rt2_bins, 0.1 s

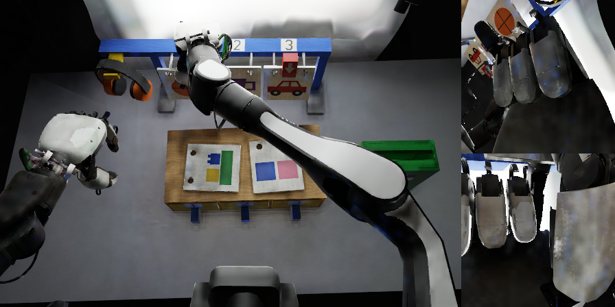R 591 140 182, 2 71 -70, -100 8 5, 5, tips 40 89 65, 42 58 70, 26 76 4, 40 74 -8, 53 73 -26. L 383 266 215, 6 -62 -78, 99 -3 10, 37, tips 36 -106 72, 36 -43 74, 20 -73 12, 33 -72 -2, 47 -71 -16. Camera 145 -4 862, 35 6 -93, -1 -100 -7

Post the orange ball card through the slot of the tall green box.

0 122 127 129 128 128 128 255 128 128 128 128 128 128 128 128 128 128 128 128 128 128 128 133 123 129 123 126 122 139 128 128 128 128 128 128 128 128 128 128 128 128 128 128 128
